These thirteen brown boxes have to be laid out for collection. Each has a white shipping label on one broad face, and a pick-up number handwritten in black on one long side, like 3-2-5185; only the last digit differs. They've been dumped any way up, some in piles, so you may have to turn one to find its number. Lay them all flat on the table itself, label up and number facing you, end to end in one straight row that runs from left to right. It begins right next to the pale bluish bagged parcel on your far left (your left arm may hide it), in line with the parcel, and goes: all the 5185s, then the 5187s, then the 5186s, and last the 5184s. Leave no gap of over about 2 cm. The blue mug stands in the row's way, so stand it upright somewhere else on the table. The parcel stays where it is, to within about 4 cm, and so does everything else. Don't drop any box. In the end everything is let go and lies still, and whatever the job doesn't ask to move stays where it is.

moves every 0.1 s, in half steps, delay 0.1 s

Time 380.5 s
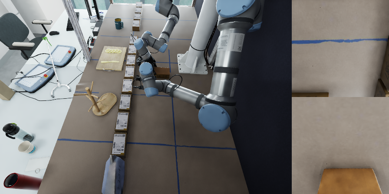C556 R527745484549587491514502599088 L502722438502588548400500505087

R510516501
R506510501
R504504500502498500460
R502500500500500500460
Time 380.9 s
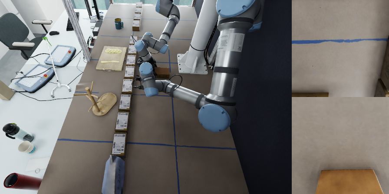C556 R528747484550587493513500599088 L502722438502588548400500505087

R500496500500500500460
R500494500
R500482500500500500460
R500472500500500500460
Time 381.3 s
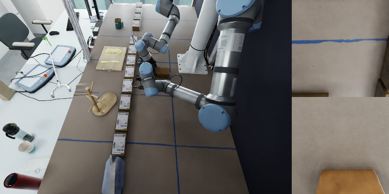C556 R528746484550587494513500599085 L502722438502588548400500505087

R498464502500500500460
R498458504
R496462504
R496472504
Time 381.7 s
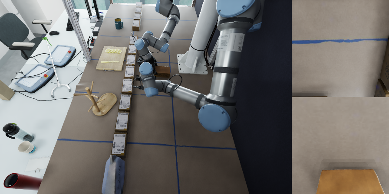C556 R528742483550586494513500599085 L502722438502588548400500505087

R496484504
R494492505
R494498505
R494500505
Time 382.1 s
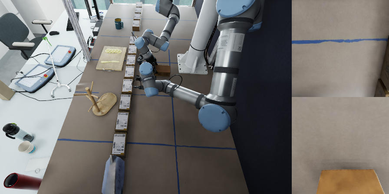C556 R528739483550586494513500599085 L502722438502588548400500505087

R496500504
R496500504
R498500504
hold
hold
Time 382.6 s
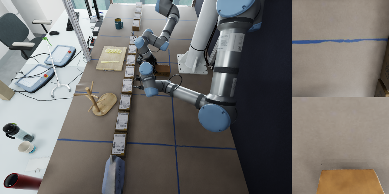C556 R528739484550587494513500599085 L502722438502588548400500505087

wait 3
R492498499496498502490
R470488503485492508490
R441472508467486515490
R405450516448476527490
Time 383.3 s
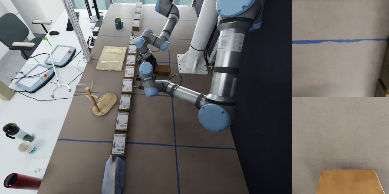C556 R526739484548587491511503599085 L502722438502588548400500505087

R378420528430466539490
R362388544417456551490
R359354560408448562490
R369324577407444570490
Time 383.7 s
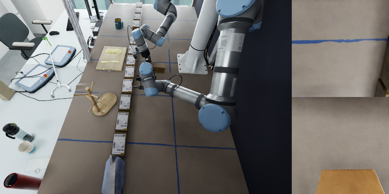C556 R511729488536589471494533594085 L502722438502588548400500505087

R389304594407442576490
R416296603413442577490
R442302604425448574490
R465326596438456565490
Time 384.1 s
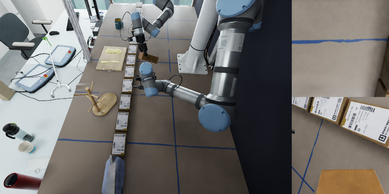C556 R497706499520581444459558570085 L502722438502588548400500505087

R482366576455466551490
R491410551471478533490
R497446530482486520490
R500472516491494511490
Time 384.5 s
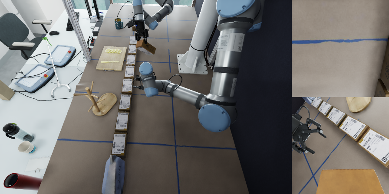C556 R495691507513573433439559553085 L502722438502588548400500505087

R501486506494496505490
R500494502
hold
hold
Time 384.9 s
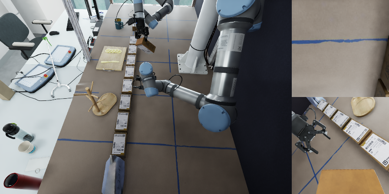C556 R495689508512572431437559551085 L502722438502588548400500505087

hold
R499508506500498502490
R502526520497494510490
R506550544492486523490
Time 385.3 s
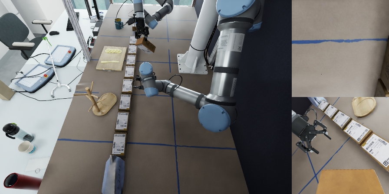C556 R495689508513571431437559550085 L502722438502588548400500505087

R513576571486478538490
R526598598479468552490
R539610625474462563490
R551614648471458571490
